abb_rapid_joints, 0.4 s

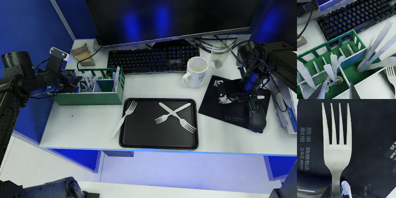R joints 8 110 87 -63 2 -87, 372 -260 74, 2 -3 -100, 100 8 2, 8. L joints 19 76 64 -36 33 34, 370 327 212, 68 -34 -65, -46 -89 -1, 27. Camera -2 3 723, 49 11 -87, 7 -99 -9
T_ROB_R: MoveAbsJ [8.0,110.5,86.8,-62.7,1.9,-86.8], vmax, fine, tool0;
T_ROB_R: g_MoveTo 8.5;
T_ROB_L: MoveAbsJ [19.3,75.6,64.0,-35.7,33.4,33.6], vmax, fine, tool0;
T_ROB_L: g_MoveTo 26.9;

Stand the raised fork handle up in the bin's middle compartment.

T_ROB_R: MoveAbsJ [16.8,97.1,71.3,-53.9,11.3,-94.8], vmax, fine, tool0;
T_ROB_R: g_MoveTo 0.0;
T_ROB_L: MoveAbsJ [4.3,75.1,76.0,-51.7,17.5,14.2], vmax, fine, tool0;
T_ROB_L: g_MoveTo 31.7;
